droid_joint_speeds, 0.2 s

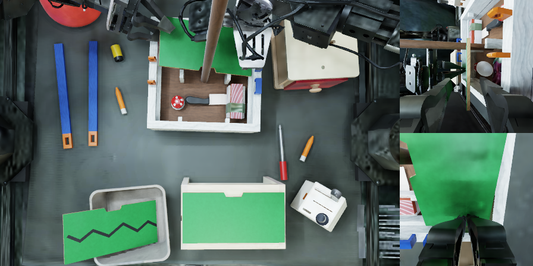R joints -30 14 5 0 68 -27, 204 -107 105, 2 1 -100, 100 -2 2, 0. L joints 51 16 29 -93 61 38, 209 55 143, -26 -92 -30, 1 31 -95, 41. Camera -2 3 701, 3 -3 -100, 0 -100 3

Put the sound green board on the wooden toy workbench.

[0.00, 0.01, -0.01, 0.00, 0.00, 0.00, 1.00, 0.00, 0.00, 0.01, 0.00, 0.00, 0.01, 0.35]
